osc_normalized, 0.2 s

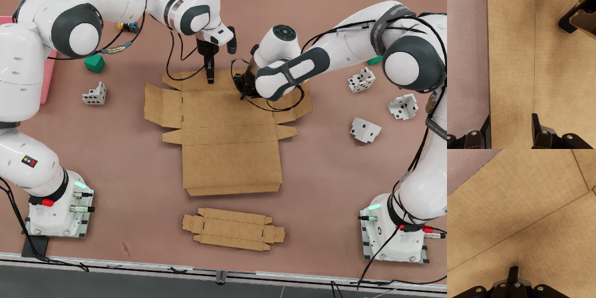R 405 -37 17, -3 26 -97, -39 -89 -23, 0. L 467 88 34, -29 -6 -95, -95 -13 30, 45. Camera -302 3 1166, 39 1 -92, 7 -100 2

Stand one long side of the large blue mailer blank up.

[0.000, 0.000, 0.000, 0.000, 0.000, 0.000, 1.00, -0.043, -0.003, 0.038, 0.010, -0.061, -0.002, 0.00]
